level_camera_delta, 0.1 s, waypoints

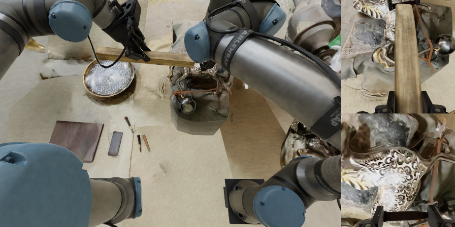R 119 529 434, -7 100 -2, 22 0 -98, 59. L -93 492 442, 53 85 -2, -3 -1 -100, 35. Camera 923, -1 93 38, 100 1 0

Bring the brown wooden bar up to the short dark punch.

R500500500500499500460 L493483407509509501465
